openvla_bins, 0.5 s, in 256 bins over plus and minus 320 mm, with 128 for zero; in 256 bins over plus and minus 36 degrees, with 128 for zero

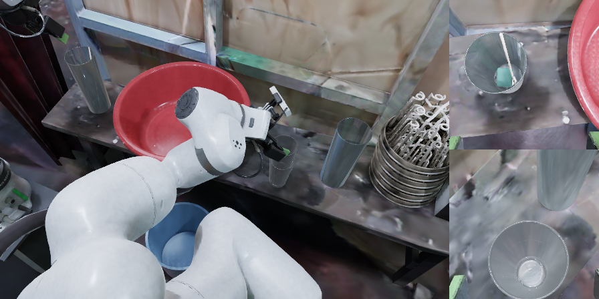R 144 -24 952, 64 20 74, 40 74 -54, 86. L -467 -310 963, 20 18 96, 91 33 -25, 86. Camera 982, 0 -59 -81

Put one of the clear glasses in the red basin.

134 135 142 128 128 128 255 128 128 128 128 128 128 255
